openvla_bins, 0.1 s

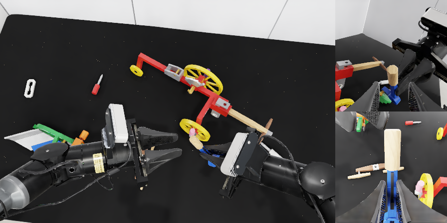R 84 85 643, -75 -17 63, 45 -84 31, 10. L 9 64 605, 97 -14 18, 23 74 -64, 30. Camera 800, 0 -36 -93

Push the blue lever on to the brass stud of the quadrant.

128 128 128 128 128 128 0 128 128 128 128 128 128 77
